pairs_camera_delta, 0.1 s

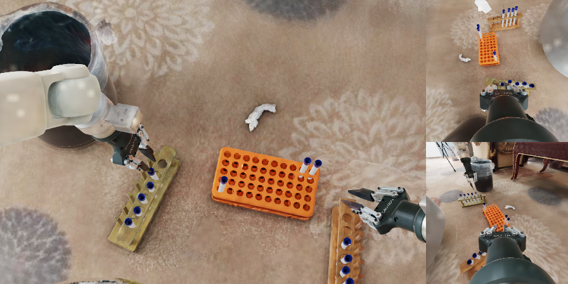R 268 109 1045, -54 -15 83, 65 -71 29, 24. L -133 48 1128, 35 44 83, -30 89 -35, 24. Camera 1212, 0 -38 -92

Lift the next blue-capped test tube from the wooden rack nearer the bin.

R: position x=+0 y=+0 z=+0 rotation rx=+0.0 ry=+0.0 rz=+0.1 grip=+1 | L: position x=-7 y=+0 z=+1 rotation rx=-0.3 ry=-0.4 rz=+0.3 grip=+1
